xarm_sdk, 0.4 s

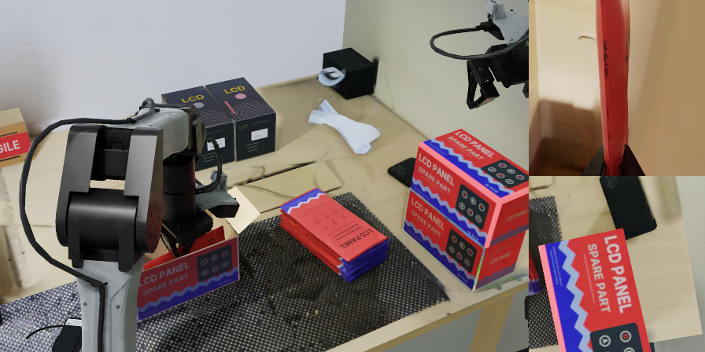R 277 -359 309, 46 -2 -89, -3 -100 1, 98. L 348 144 83, 4 3 -100, -94 -33 -5, 7. Camera -398 276 779, 76 -28 -59, -35 -94 0
right.set_servo_cartesian([277.3, -359.5, 308.8, 179.5, -27.6, -1.7])
right.set_gripper_position(850)
left.set_servo_cartesian([348.2, 144.1, 83.2, -177.3, 0.9, -70.9])
left.set_gripper_position(59)

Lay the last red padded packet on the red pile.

right.set_servo_cartesian([277.4, -359.4, 309.1, 179.6, -27.6, -1.7])
left.set_servo_cartesian([352.6, 146.0, 100.9, -178.5, 1.4, -71.5])
left.set_gripper_position(16)
